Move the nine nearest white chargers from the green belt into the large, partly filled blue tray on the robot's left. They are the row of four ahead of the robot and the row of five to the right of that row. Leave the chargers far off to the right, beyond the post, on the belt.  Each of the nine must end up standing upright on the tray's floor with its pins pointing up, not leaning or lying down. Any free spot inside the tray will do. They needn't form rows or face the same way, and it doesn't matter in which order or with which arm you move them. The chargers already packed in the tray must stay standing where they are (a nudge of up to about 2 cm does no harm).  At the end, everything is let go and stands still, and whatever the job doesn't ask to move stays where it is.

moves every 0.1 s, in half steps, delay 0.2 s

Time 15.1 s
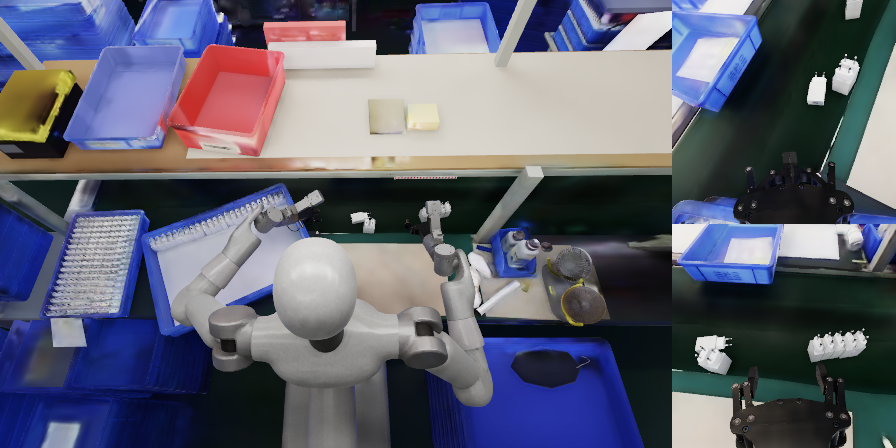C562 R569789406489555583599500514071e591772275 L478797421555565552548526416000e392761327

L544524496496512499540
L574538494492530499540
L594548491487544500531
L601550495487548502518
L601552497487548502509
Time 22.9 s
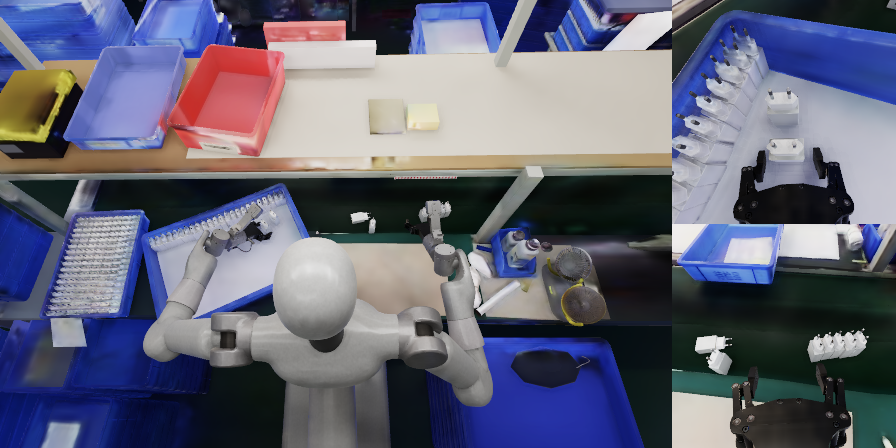C562 R569789406489555583599500514071e591772275 L422823415542571557575508435058e378758303

L497476497499500502500
L492452493496500505500
L493426489492500510500
L498410487489500513500
L524420487492498512488
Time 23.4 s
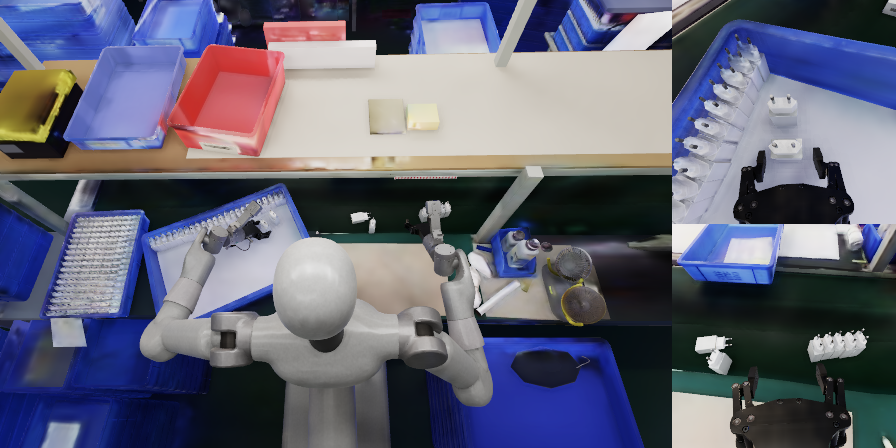C562 R569789406489555583599500514071e591772275 L421817414540573555576507435058e376756303

L544438488492496512488
L585468481486492510491
L613484480485486507500
L640494475487484502500
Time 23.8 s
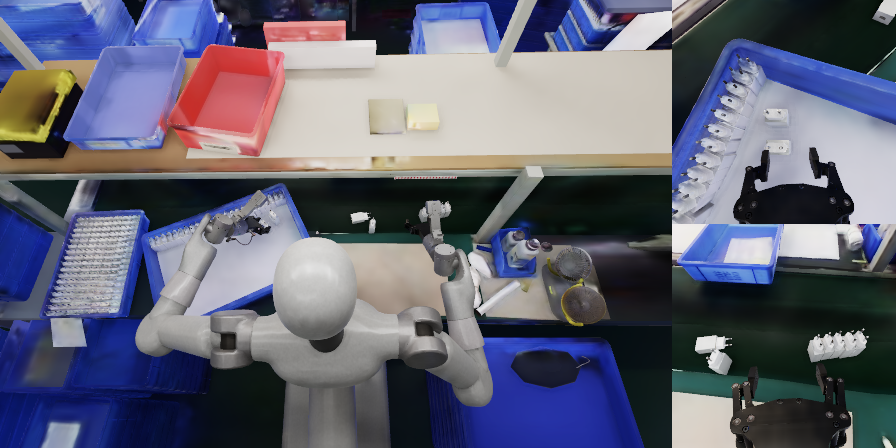C562 R569789406489555583599500514071e591772275 L429803410529583548578508439047e376753308

L640494475489484500500
L646500471491478501500e558520576
L671502461492476497500e589550572
L690504455499474491500e605564563
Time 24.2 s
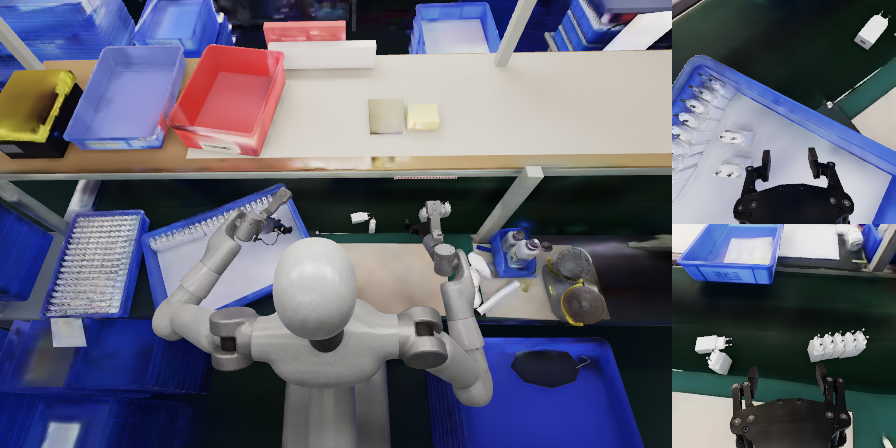C562 R569789406489555583599500514071e591772275 L448802408526585546584504446047e383758317

L701506452502472488500e618566556
L702510450507474486500e627568543
L687512458512480485500e630564522
L659518471513484488500
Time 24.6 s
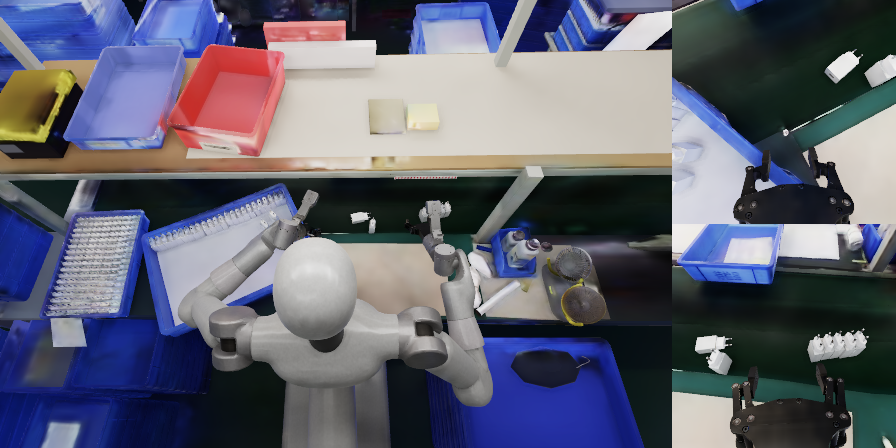C562 R569789406489555583599500514071e591772275 L483803403522581555593499464047e402768327

L642524482512482489500
L636534493510486491500
L626542502509488493500
L593548518505494498500e589504500
